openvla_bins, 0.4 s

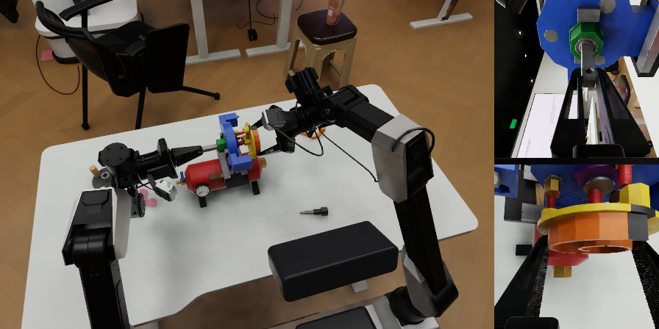R 27 -61 814, -79 34 51, -25 -94 24, 65. L -122 -33 793, 94 -29 17, 2 56 83, 11. Camera 805, 0 -57 -82

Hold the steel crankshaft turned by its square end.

128 128 128 128 128 128 65 128 128 128 128 128 128 0
